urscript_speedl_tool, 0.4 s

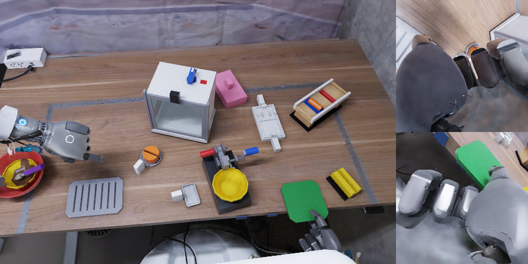R 333 884 268, -38 0 92, 0 -100 0, 35, tips -33 -135 249, -32 -182 250, -8 -135 152, 11 -139 143, 32 -146 135. L -322 759 395, -5 97 25, 99 3 11, 57, tips -26 134 243, -25 201 243, 0 141 147, 18 145 139, 35 150 128. Camera 885, 0 84 54, 100 0 0

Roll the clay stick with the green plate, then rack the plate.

speedl(in_tool([-0.002, -0.001, 0.000, 0.01, -0.01, 0.00]), a=5) # right
rq_move(255) # right
set_thumb([0.017, -0.037, -0.014]) # right
set_index([0.014, 0.050, -0.016]) # right
set_middle([0.000, 0.000, 0.000]) # right
set_ring([0.000, 0.000, 0.000]) # right
set_little([0.000, 0.000, 0.000]) # right
speedl(in_tool([0.000, 0.000, 0.000, 0.00, 0.00, 0.00]), a=5) # left
rq_move(95) # left
set_thumb([0.000, 0.000, 0.000]) # left
set_index([0.000, 0.000, 0.000]) # left
set_middle([0.000, 0.000, 0.000]) # left
set_ring([0.000, 0.000, 0.000]) # left
set_little([0.000, 0.000, 0.000]) # left
